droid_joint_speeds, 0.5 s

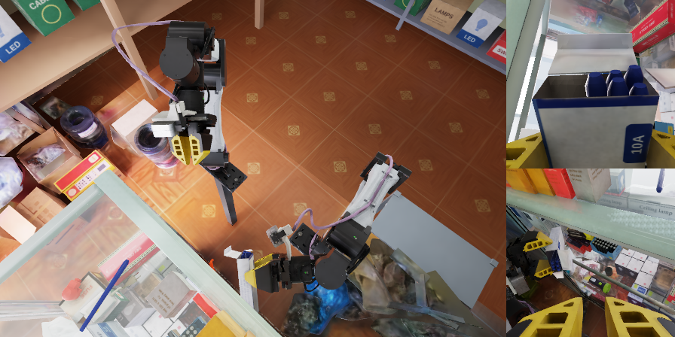R joints 40 55 106 -80 -2 14, 139 -107 433, 65 59 -47, 56 -80 -22, 15. L joints 4 29 35 -23 49 82, 209 121 265, 69 -70 -19, -37 -11 -92, 58. Camera 255 164 983, -30 -27 -91, -66 75 0

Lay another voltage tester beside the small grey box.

[0.46, 0.13, -0.17, -0.01, 0.16, 0.20, 0.85, 0.00, 0.00, 0.00, 0.00, 0.00, 0.00, 0.42]
